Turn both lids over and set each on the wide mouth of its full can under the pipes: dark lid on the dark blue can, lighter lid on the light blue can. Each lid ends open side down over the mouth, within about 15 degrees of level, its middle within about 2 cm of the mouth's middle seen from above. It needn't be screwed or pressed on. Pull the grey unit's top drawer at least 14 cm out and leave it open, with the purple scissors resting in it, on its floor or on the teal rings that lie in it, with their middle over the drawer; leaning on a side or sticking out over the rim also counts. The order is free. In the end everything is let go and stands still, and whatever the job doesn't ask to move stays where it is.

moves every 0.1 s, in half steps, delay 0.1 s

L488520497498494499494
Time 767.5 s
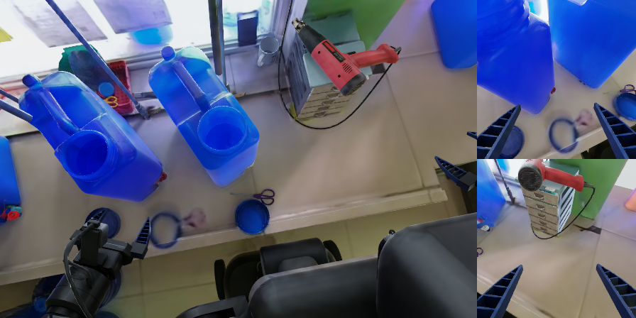C577 R633670299455558568581495558102e649627188 L432678257517562576598498480102e468650161

L476540491498490501494
L461574484496484501482e512494489
L447596481494478498485e510498493
L444612471488474497477
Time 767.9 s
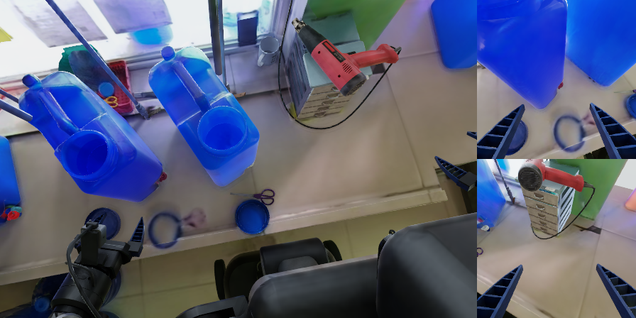C577 R633670299455558568581495558102e649627188 L425689255509564577599498490088e470651161

L441612475490474499483
L440612478492474500475
L440614478492472498483
L443612481492474500476
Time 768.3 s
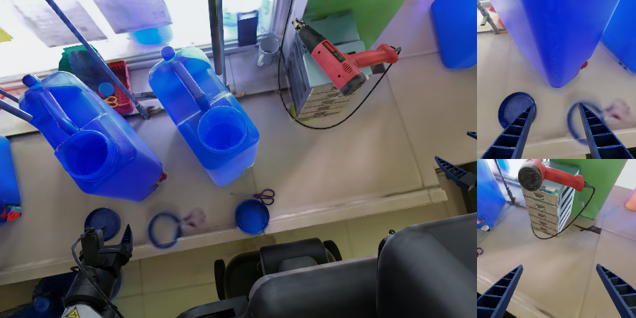C577 R633670299455558568581495558102e649627188 L412712249494569572600498510058e472655165

L444610484492474500483
L452596494494476500489
L462582502494478498500e481516538
L477556508496486499500e482508526
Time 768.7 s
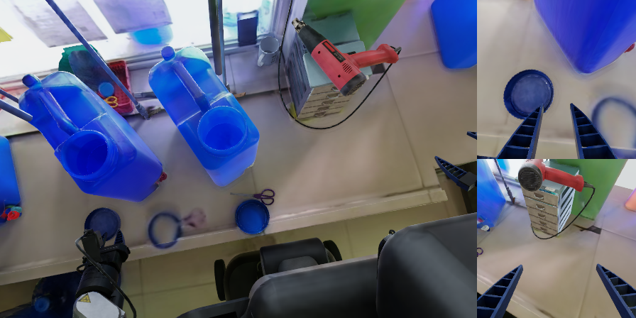C577 R633670299455558568581495558102e649627188 L401734245481573565596500528037e470660174

L483538508496492499500
L490518505
L496504505
hold
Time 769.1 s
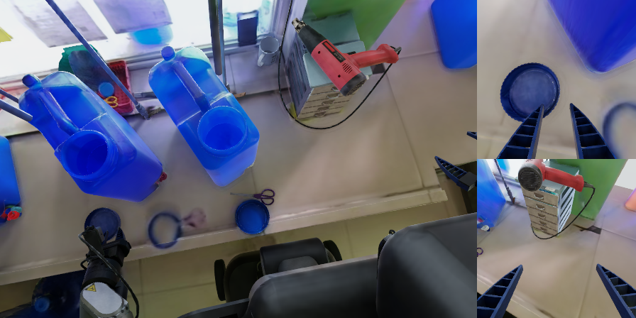C577 R633670299455558568581495558102e649627188 L398740246478575563594499533036e468661178

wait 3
L497514512
L496530522
L495540532
L494544536
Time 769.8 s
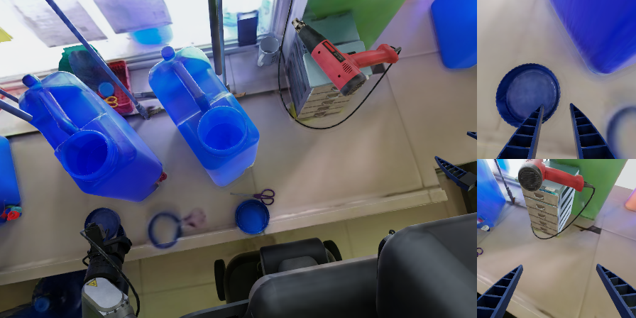C577 R633670299455558568581495558102e649627188 L397745249478575562594500534036e466662181

L492538533
L493532531
L493524525
L493520523
